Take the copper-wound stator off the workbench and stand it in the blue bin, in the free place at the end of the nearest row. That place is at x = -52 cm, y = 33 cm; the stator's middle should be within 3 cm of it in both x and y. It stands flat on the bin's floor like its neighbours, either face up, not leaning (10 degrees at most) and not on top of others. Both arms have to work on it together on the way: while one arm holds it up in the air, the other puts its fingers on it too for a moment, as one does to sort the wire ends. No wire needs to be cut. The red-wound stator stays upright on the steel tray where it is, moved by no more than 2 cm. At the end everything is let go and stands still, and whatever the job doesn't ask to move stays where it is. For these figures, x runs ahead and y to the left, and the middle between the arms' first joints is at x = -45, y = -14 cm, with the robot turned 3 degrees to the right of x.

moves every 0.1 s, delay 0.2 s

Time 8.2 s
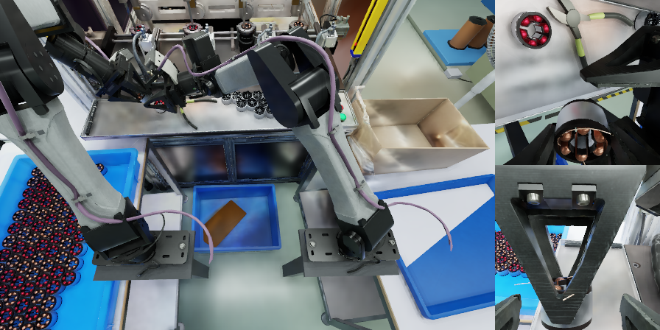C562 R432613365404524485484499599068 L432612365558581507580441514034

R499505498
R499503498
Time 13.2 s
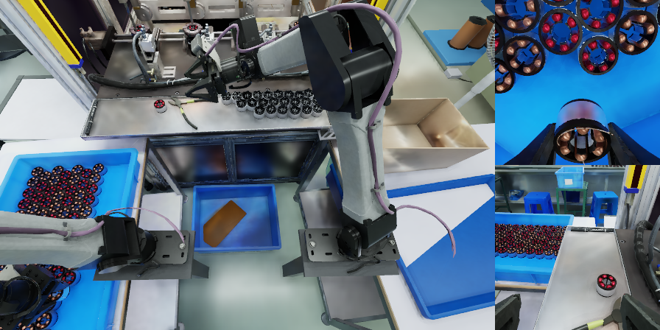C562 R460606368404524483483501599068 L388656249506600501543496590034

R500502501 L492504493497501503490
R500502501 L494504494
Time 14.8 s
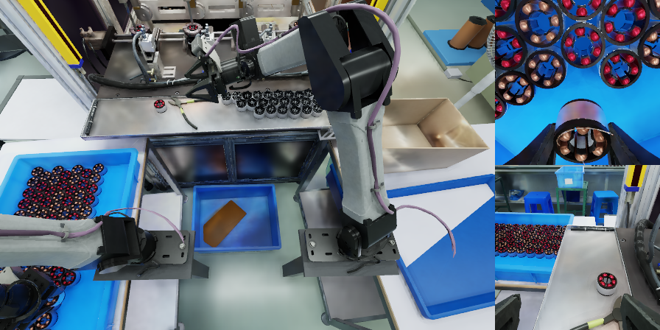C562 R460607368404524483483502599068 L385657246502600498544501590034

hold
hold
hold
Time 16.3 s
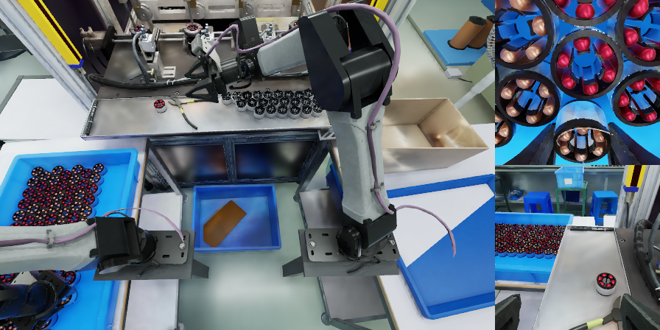C562 R460607369404524483483501599068 L385669246502600498544501590034

L505502502
L505502503
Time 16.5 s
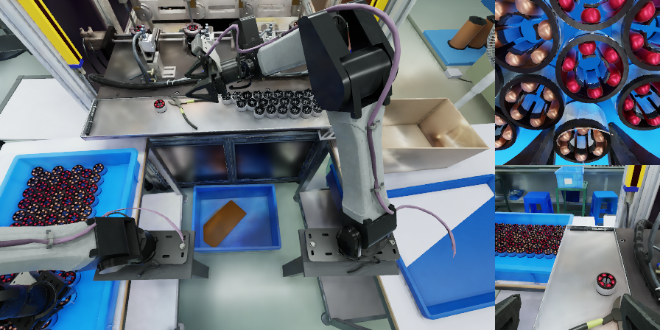C562 R460607369404524483483501599068 L385669246501600498544501590034

L505501502
L503501501
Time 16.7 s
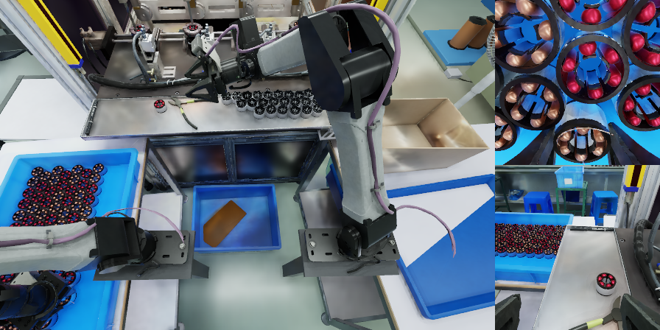C562 R460607369404524483483501599068 L385669246501600498544501590034

hold
hold
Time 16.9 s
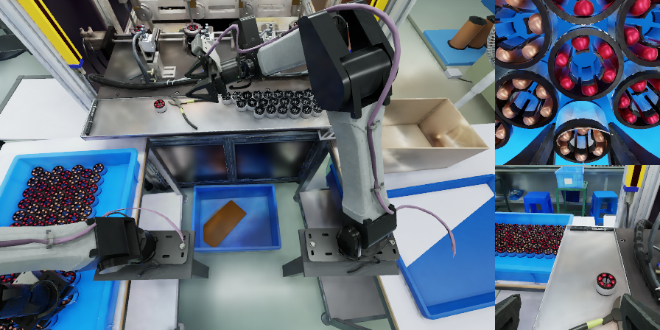C562 R460607369404524483483501599068 L386670247502600498544501590034

hold
L500500500500500500514
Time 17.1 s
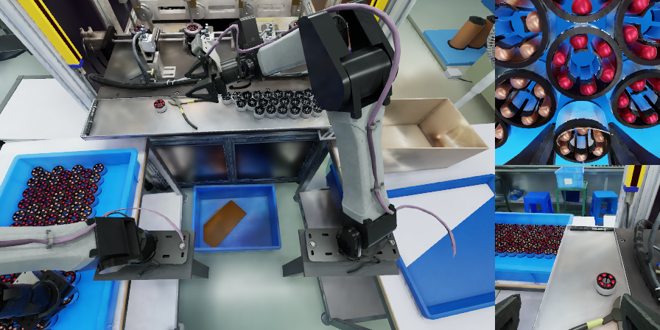C562 R460607369404524483483501599068 L386670247502600498544501590034

L500499500501500500514
L500496500501500500511
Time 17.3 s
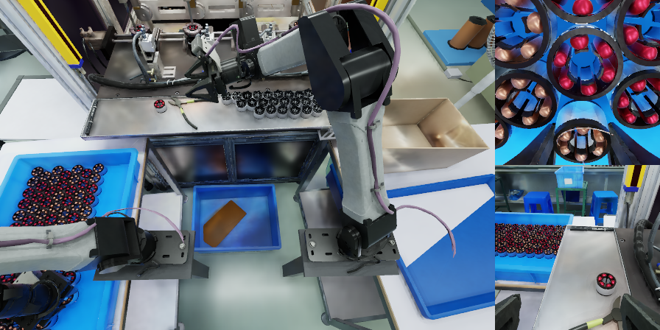C562 R460607369404524483483501599068 L386670247502600498544501590036

L500493500
L500483501
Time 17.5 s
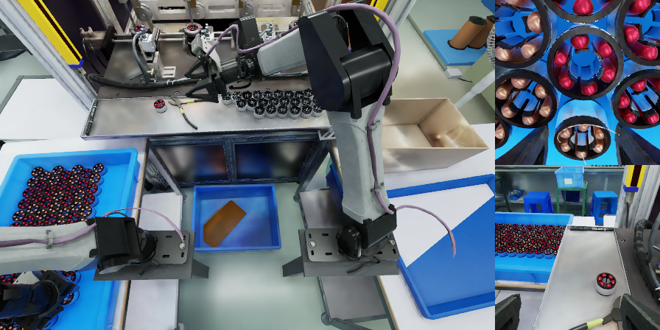C562 R460607369404524483483501599068 L386670246502600498544501590046

L499473501
L498460500
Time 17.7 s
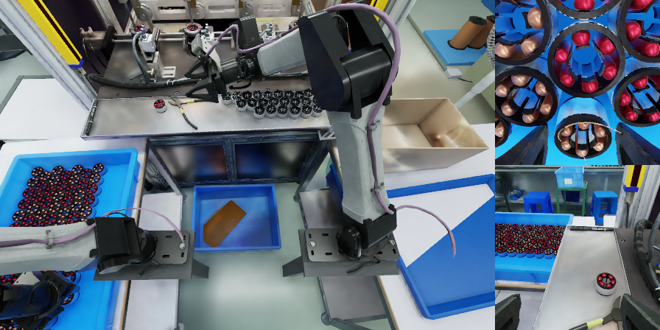C562 R460607369404524483483501599068 L387669246503600499544500590047

L498453500
L500449502
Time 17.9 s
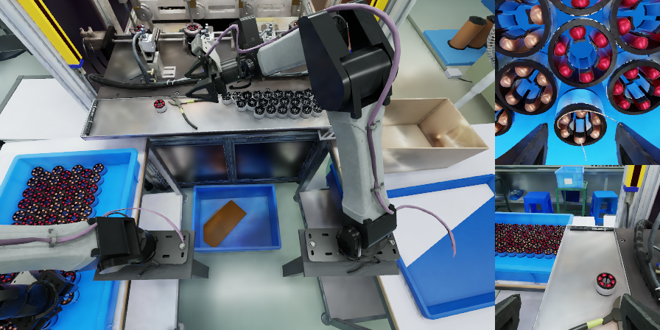C562 R460607369404524483483501599068 L386664246501600498544501590047

L502447502
L503456503
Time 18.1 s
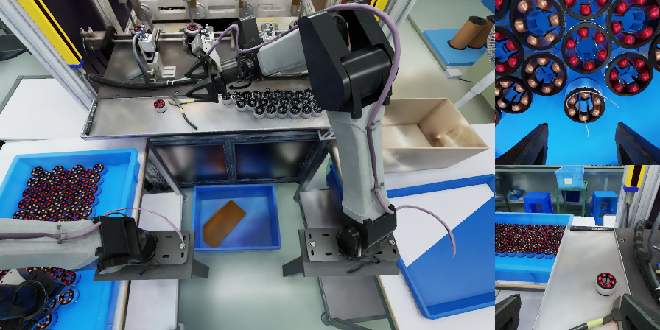C562 R460607369404524483483501599068 L385657246500600497544502590047

L505466503501500497500
L506480504502500496500
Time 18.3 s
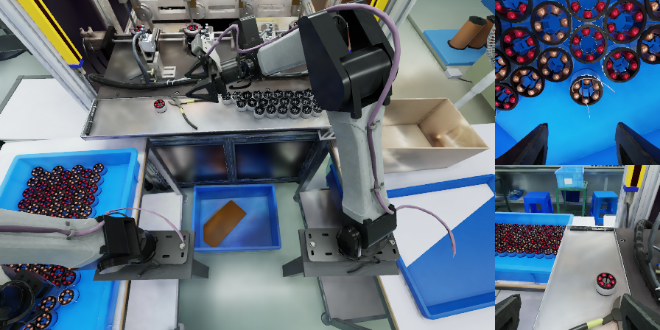C562 R460607369404524483483501599068 L384650245499600497544503590047

L505488503501500497500
L501490502
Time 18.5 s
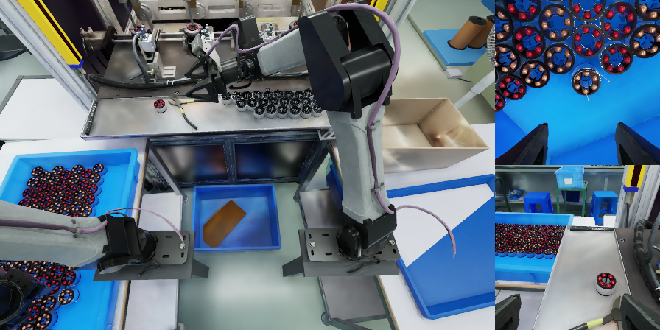C562 R460607369404524483483501599068 L386647246501600498544501590047

L497491500
L495491499
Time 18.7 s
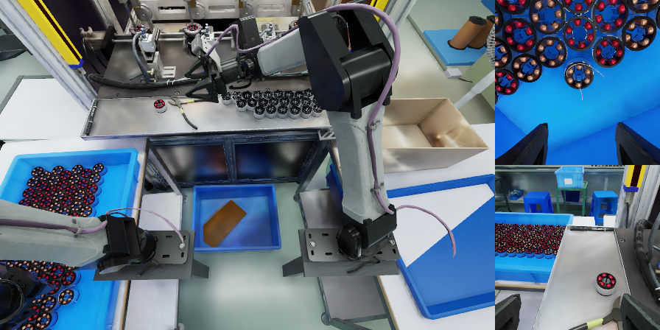C562 R460607369404524483483501599068 L387647247504600499544499590047

L495491499
L494492499
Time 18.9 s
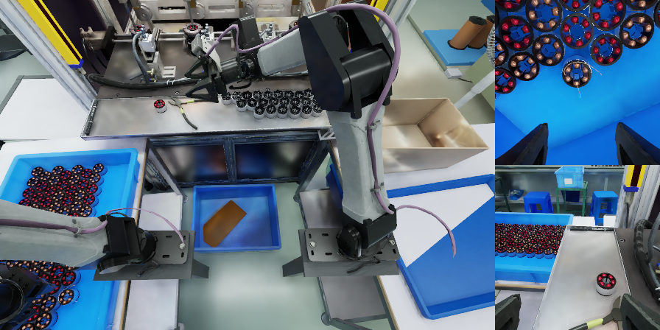C562 R460607369404524483483501599068 L387647247504600499544499590047

L496494499
L498497500
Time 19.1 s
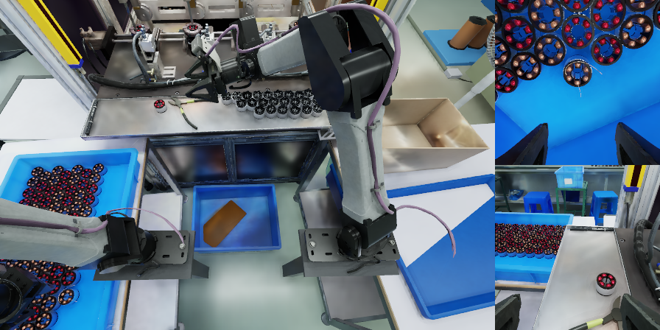C562 R460607369404524483483501599068 L386645246503600499544500590047

hold
hold
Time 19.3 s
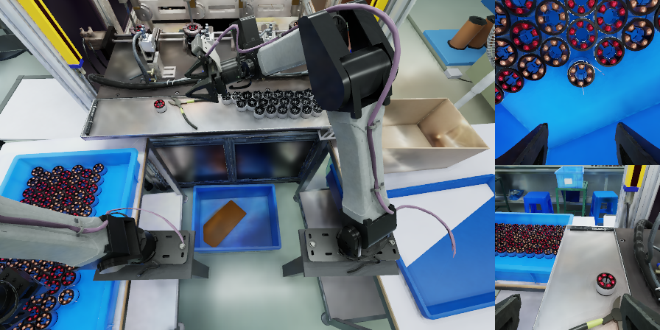C562 R460607369404524483483501599068 L386645246502600498544501590047

hold
hold
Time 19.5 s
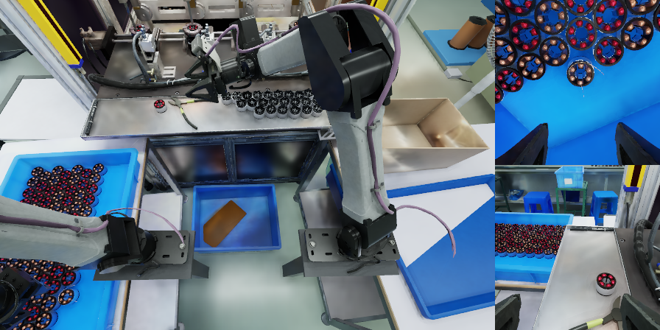C562 R460607369404524483483501599068 L386645246502600498544500590047

hold
hold
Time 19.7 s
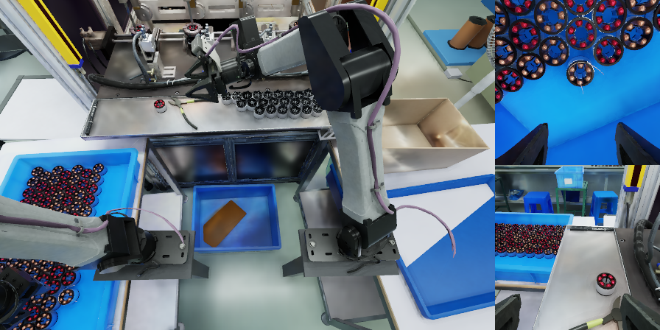C562 R460607369404524483483501599068 L386645246502600498544500590047

hold
hold
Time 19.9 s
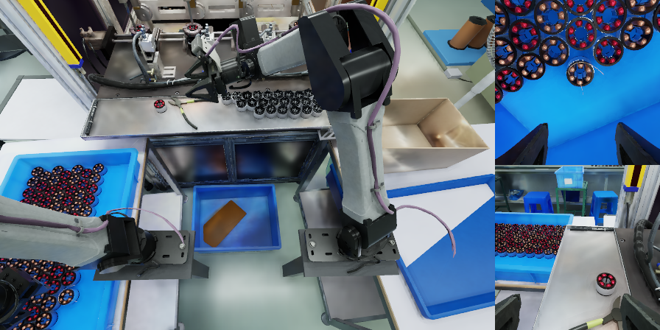C562 R460607369404524483483501599068 L386645246502600498544500590047

hold
hold
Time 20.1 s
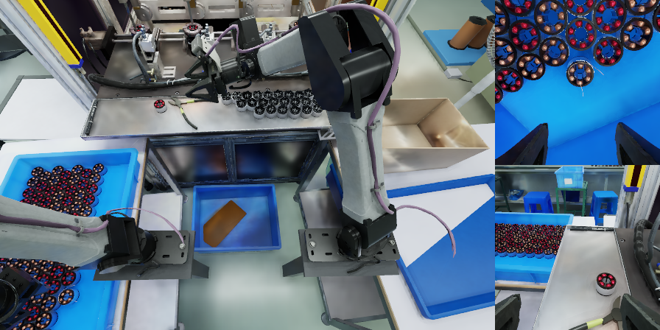C562 R460607369404524483483501599068 L386645246502600498544500590047

hold
hold
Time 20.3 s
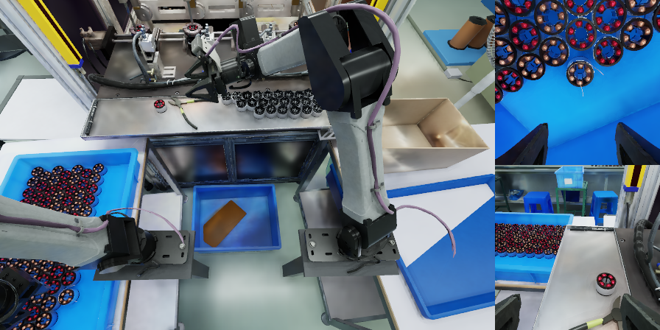C562 R460607369404524483483501599068 L386645246502600498544500590047

hold
hold
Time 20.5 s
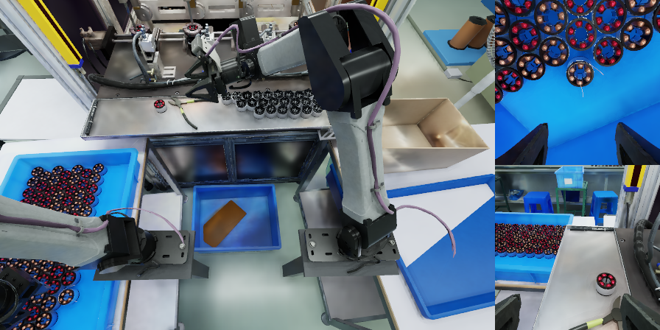C562 R460607369404524483483501599068 L386645246502600498544500590047

done
